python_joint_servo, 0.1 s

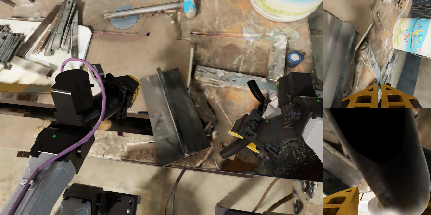R joints 2 82 48 -54 -22 30, 224 -148 78, 2 38 -92, -46 -82 -35, 36. L joints -1 54 30 -6 26 -75, 302 138 180, 75 -46 -47, 40 -24 89, 0. Camera 63 11 688, 34 10 -94, 13 -99 -6
right.servo_j([0.043, 1.428, 0.840, -0.951, -0.391, 0.530])
right.gripper.move(0.036)
left.servo_j([-0.025, 0.947, 0.516, -0.112, 0.462, -1.314])
left.gripper.move(0.000)

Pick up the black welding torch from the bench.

right.servo_j([0.042, 1.454, 0.848, -0.946, -0.400, 0.529])
right.gripper.move(0.000)
